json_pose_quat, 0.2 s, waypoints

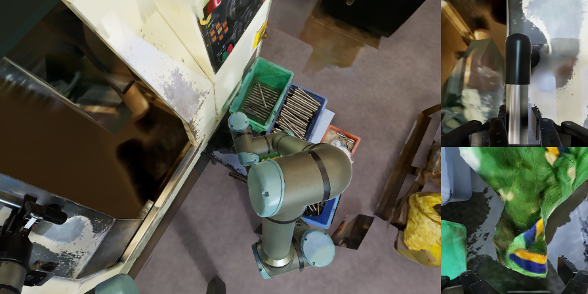R 460 -430 83, -7 -13 -99, -24 96 -11, 87. L 633 193 663, 76 -25 -60, 14 96 -22, 32. Camera 290 -93 1236, 20 -20 -96, -72 -69 0
{"right": {"position": [0.460, -0.430, 0.083], "rotation": [0.045, 0.120, -0.990, 0.060], "gripper": 0.087}, "left": {"position": [0.633, 0.193, 0.663], "rotation": [0.427, 0.014, 0.894, -0.132], "gripper": 0.032}}

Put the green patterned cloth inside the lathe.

{"right": {"position": [0.457, -0.433, 0.057], "rotation": [0.046, 0.120, -0.990, 0.059]}, "left": {"rotation": [0.427, 0.014, 0.895, -0.132]}}
